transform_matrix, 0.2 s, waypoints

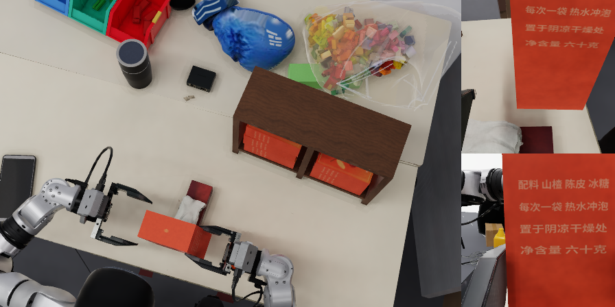R 202 -59 202, -1 99 17, 100 -1 9, 49. L 211 59 174, 0 -99 -15, -100 1 -6, 81. Camera 42 -174 1392, 28 8 -96, 30 -95 0
right matrix: -0.085 0.996 -0.006 0.202 -0.168 -0.008 0.986 -0.059 0.982 0.085 0.168 0.202; gripper: 0.049
left matrix: -0.058 -0.998 0.002 0.211 -0.150 0.006 -0.989 0.059 0.987 -0.057 -0.150 0.174; gripper: 0.081

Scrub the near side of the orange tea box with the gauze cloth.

right matrix: -0.070 0.997 0.039 0.210 -0.297 -0.058 0.953 -0.078 0.952 0.055 0.300 0.207; gripper: 0.007
left matrix: -0.066 -0.997 0.027 0.233 -0.299 -0.007 -0.954 0.059 0.952 -0.071 -0.298 0.158; gripper: 0.082
